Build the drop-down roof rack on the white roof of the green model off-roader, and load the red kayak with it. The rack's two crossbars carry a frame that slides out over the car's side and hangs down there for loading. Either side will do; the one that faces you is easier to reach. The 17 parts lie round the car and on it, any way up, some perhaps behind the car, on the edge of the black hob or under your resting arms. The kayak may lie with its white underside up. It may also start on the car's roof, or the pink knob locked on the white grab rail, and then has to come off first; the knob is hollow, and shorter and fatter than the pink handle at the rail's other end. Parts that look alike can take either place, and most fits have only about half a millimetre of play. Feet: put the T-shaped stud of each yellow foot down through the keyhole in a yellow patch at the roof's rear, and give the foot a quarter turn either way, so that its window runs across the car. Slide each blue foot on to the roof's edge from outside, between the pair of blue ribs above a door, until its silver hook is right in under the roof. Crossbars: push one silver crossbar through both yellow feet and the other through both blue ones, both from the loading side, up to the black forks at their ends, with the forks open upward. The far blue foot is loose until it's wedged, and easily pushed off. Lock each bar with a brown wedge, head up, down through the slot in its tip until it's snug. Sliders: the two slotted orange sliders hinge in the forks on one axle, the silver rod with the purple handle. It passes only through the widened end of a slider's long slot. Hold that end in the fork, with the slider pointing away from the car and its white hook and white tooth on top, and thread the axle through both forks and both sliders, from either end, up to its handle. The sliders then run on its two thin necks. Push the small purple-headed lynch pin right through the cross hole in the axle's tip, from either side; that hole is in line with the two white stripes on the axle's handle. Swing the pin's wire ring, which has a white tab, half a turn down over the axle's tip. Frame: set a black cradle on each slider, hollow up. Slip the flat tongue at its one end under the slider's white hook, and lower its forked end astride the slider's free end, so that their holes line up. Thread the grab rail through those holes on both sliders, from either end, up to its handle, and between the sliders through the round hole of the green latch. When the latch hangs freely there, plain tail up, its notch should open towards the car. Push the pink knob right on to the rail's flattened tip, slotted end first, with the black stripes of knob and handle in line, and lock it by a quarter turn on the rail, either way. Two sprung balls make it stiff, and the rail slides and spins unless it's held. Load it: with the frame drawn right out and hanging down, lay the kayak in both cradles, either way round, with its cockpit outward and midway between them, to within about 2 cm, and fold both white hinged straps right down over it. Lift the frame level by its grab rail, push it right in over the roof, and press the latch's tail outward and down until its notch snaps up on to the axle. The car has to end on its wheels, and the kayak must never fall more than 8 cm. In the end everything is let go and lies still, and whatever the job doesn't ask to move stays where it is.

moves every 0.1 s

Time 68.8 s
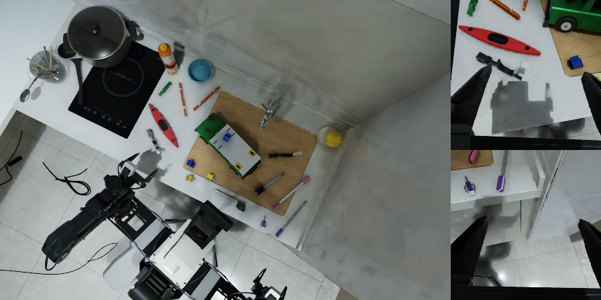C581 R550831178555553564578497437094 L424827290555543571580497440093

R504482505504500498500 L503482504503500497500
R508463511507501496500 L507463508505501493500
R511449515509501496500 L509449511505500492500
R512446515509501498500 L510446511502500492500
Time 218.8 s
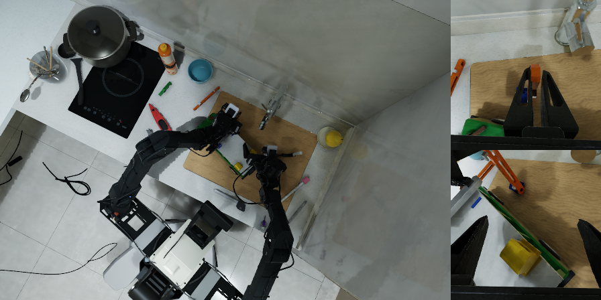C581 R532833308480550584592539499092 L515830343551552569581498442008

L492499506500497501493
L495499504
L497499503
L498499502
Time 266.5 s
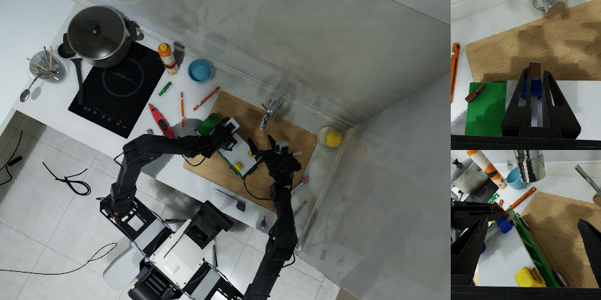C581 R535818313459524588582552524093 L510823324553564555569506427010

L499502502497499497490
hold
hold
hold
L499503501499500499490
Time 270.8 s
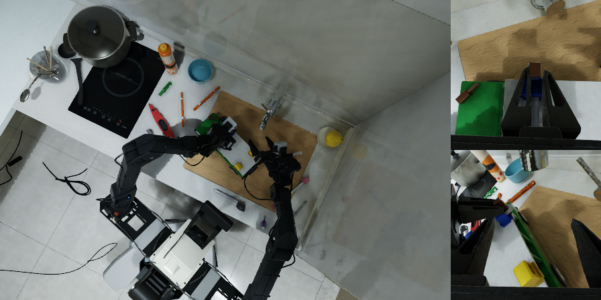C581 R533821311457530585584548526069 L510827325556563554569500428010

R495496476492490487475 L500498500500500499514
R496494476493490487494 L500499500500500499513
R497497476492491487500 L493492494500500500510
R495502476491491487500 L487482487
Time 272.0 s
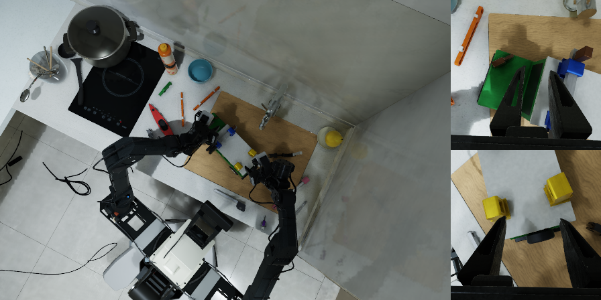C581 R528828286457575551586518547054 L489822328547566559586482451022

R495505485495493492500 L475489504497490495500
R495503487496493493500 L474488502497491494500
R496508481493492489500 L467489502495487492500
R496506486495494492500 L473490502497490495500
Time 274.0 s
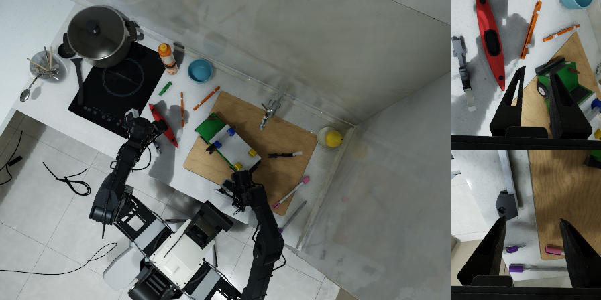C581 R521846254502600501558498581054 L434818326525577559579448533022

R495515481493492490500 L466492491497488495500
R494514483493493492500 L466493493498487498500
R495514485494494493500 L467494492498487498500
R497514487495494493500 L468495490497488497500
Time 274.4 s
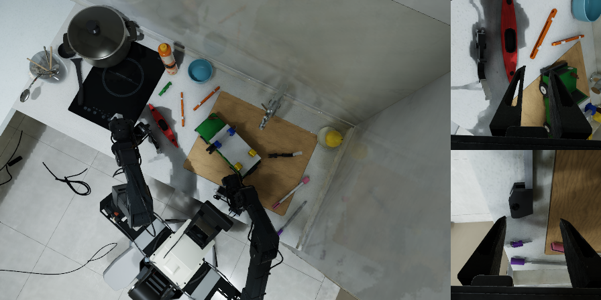C581 R520850248513599494552498586054 L423817323523578558571446545022

R496514487495494494500 L466495492496486498500
R497509492497497496500 L478497496497490498500
R498504497 L483498496498493498500
L487498492498496498500
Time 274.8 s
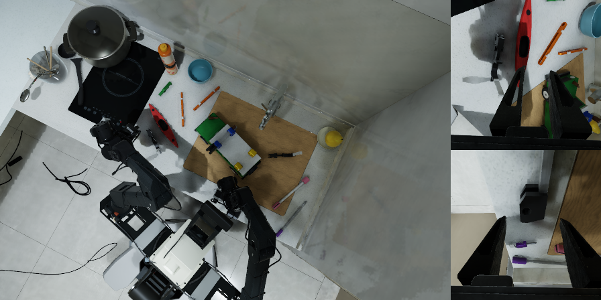C581 R518854245518598490547500588054 L412816319518580557564447556022

L486498493498494498500
L489498495498495498500
L492498496499496498500
L494498496499497498500
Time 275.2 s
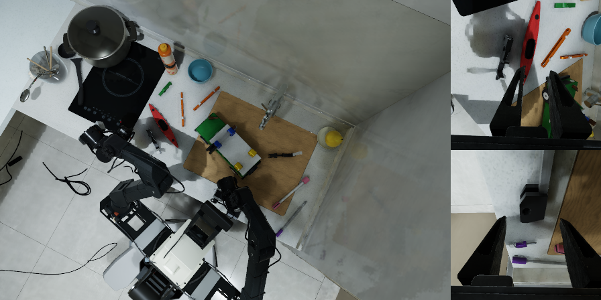C581 R518854245519598490547500588054 L408815317517581556559446560022

L494499496499498499500
L495499497499497499500
L495499497
L497498497499499500500
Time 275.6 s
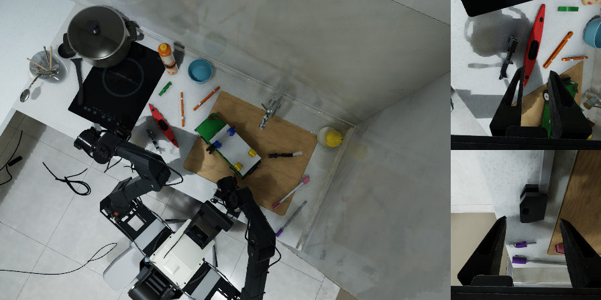C581 R518854245519598490547500588054 L405815316516582556556446563022

L499499499
L502499500
L503499499
L503499499
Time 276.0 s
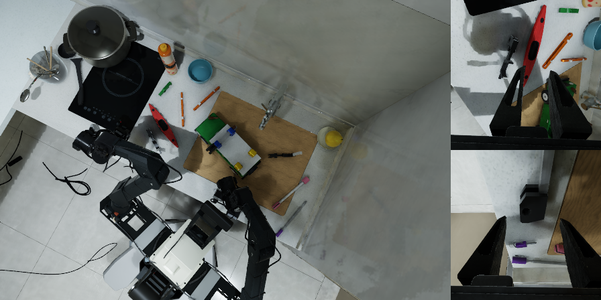C581 R518854245519598490547500588054 L404815315516582555555446564022

L503499500
L502499500
hold
hold
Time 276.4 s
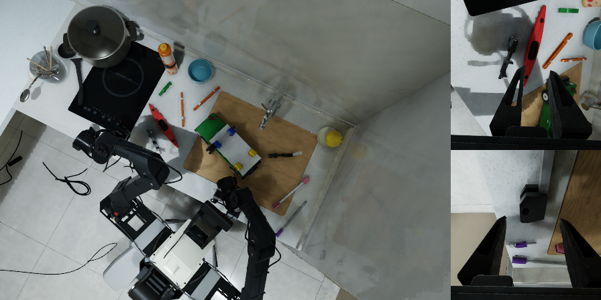C581 R518854245519598490547500588054 L405815316516582555555446564022

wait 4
R502508499500499500493
R504514498500499500493
R506515496
R506512497
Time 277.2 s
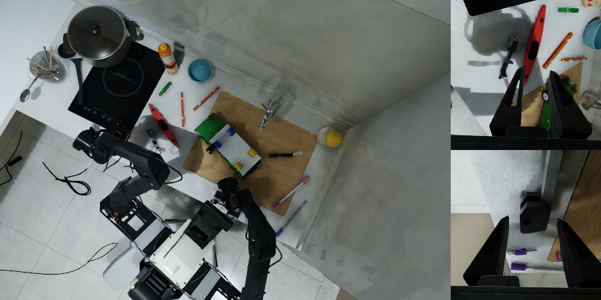C581 R519859244519598491546500589048 L405815315515582555556446564022

R504509498
R503507499
R503507499499501500500
R503505499
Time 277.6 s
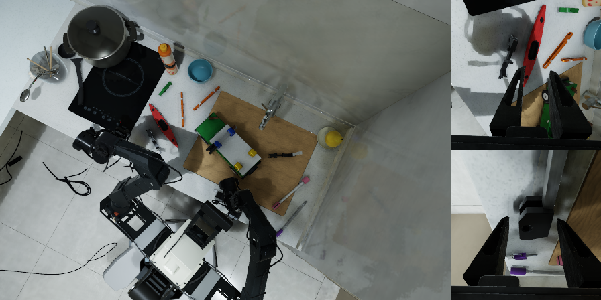C581 R520862244520598490547499589048 L405815315515582555556446564022

R502506499
R502507499
R502507498
R501504498499500501460
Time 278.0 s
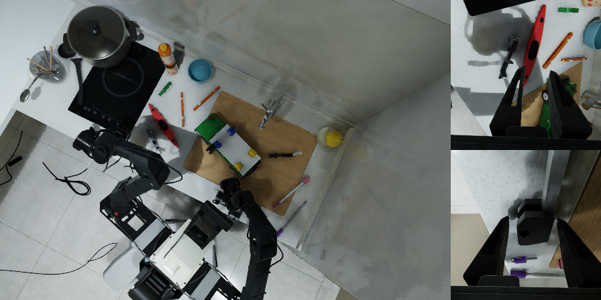C581 R520863244520598490547499588048 L405815315515582555556446564022

R500502499499499501460
R500501500500500501467
R500501500500500500471
R501501499500500500471
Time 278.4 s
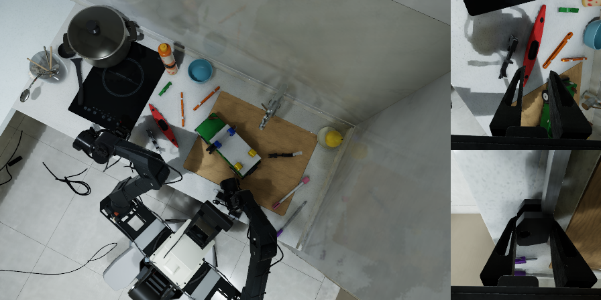C581 R520864244519598490546500589030 L405815315515582555556446564022

R501501500500500500471
hold
hold
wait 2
R499489500500501501490 L499502500499508503540
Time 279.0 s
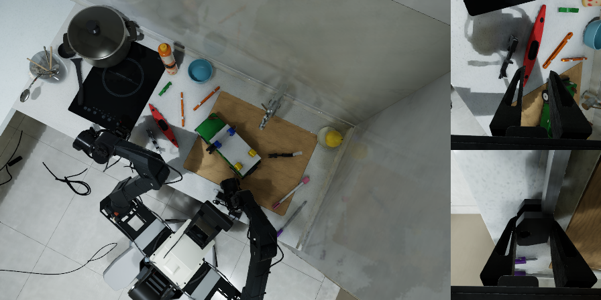C581 R520864244519598490546500589030 L405815315516582555558447562030

R499476501 L498504501497515505540
R493468504500505507490 L499505501496516505540
R488464507501510513490 L501504500496516505536
R489469508501512514490 L504504498497516505523
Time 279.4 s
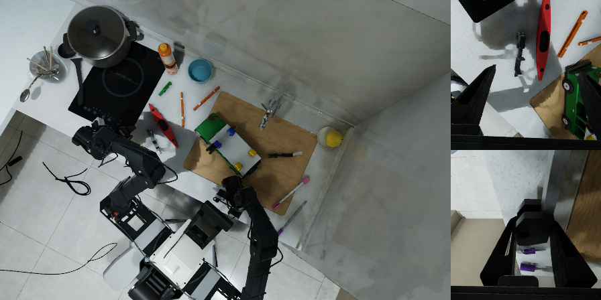C581 R518856243509598485553508585030 L405816315519586548575455550084

R491474508501513514490 L506504498497517504508
R491479507500513514490 L507504497497517504500
R491481506500512514490 L507503498498517505500
R490482506501512515490 L507503497499517505500
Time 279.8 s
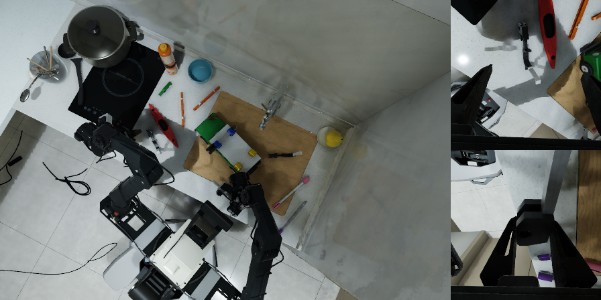C581 R513848245483597484565524572030 L408818314524589539589464527092

R490482506500513515490 L508503497499518505500
R492482506500513514490 L509504497499517505500
R491483507501512514490 L509503497500518505500
R490483506500512515490 L509503496501519505500
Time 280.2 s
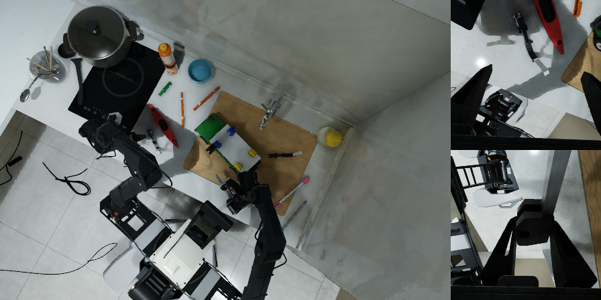C581 R508843248460591487570539559030 L411820312527591531596471503092

R491483505500513515490 L509503496501518505500
R491484504500513514490 L510504496501518505500
R491484504500512514490 L511504496501518505500
R490484504500512515490 L511503496502519504500
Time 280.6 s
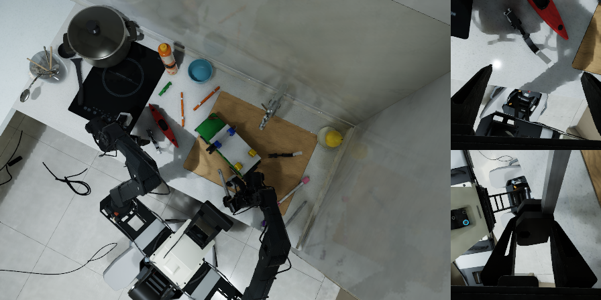C581 R504839250440580494570556545030 L415821311527593525595478478092

R491485504499512514490 L511503495503519504500
R491485503499512514490 L511504495502518504500
R490484504500512515490 L512504495503519504500
R491485503500512515490 L512503495504519503500
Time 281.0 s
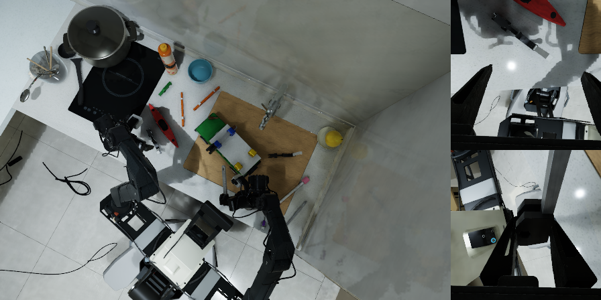C581 R499835252424565505563571531030 L420822309529594521587484453092

R491485503500512514490 L512503494503519503500
R491486503500512514490 L512503495503519503500
R490486503500512515490 L513503495504519503500
R490487502500512515490 L513503494505519502500
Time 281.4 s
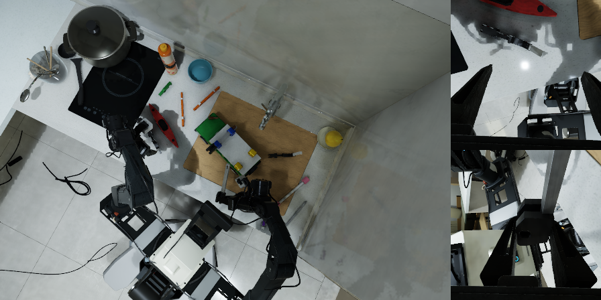C581 R495832254414548518551584518030 L424824307530594517572490431092

R490487502500511514490 L514503494505519502500
R490486501500511514490 L513504494505518502500
R489486502501511515490 L515503494506519501500
R488487501501511515490 L515503493506519501500
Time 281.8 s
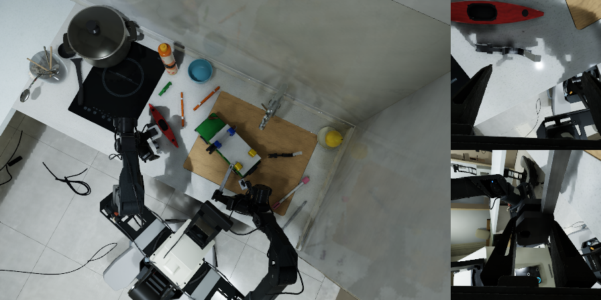C581 R492829256411532531537593509030 L429825305531594516555496416092

R488488501500511515490 L515503493506518500500
R487490500500511515490 L515503493506518500500
R487492501501511514490 L515503493506518500500
R487494500500511514490 L516502493506519499500
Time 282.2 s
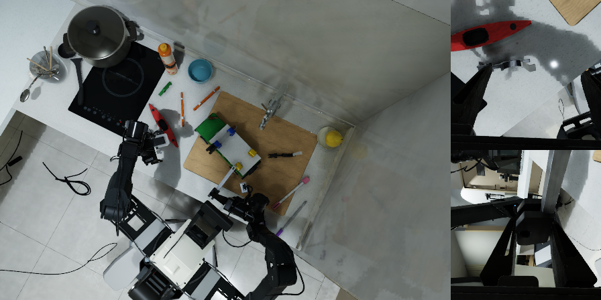C581 R489825258413514547517598503030 L434827303533593516531505405092

R486497500499511514490 L516503493506519499500
R489506501499508511490 L516503493507519499500
R492513501500506509490 L517503492507519498500
R495512501499503505490 L517503491507519497500
